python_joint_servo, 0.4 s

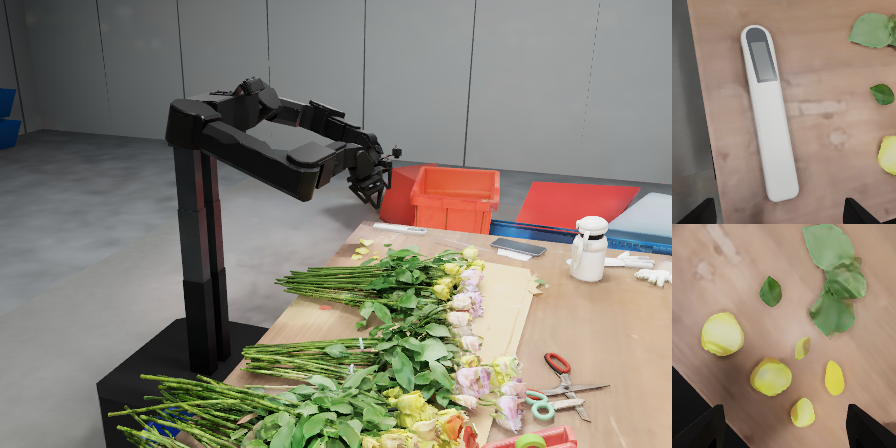R joints -74 9 89 -94 -75 -35 69, 441 89 165, 22 27 -94, 76 -65 0, 58. L joints 37 -69 -51 112 83 27 -50, 418 323 147, 46 -24 -85, -18 -97 17, 59. Camera 973 -1739 788, -31 89 -34, 94 33 0
right.servo_j([-1.291, 0.157, 1.556, -1.648, -1.303, -0.618, 1.202])
right.gripper.move(0.058)
left.servo_j([0.644, -1.201, -0.886, 1.962, 1.449, 0.465, -0.880])
left.gripper.move(0.059)

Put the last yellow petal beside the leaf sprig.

finish()
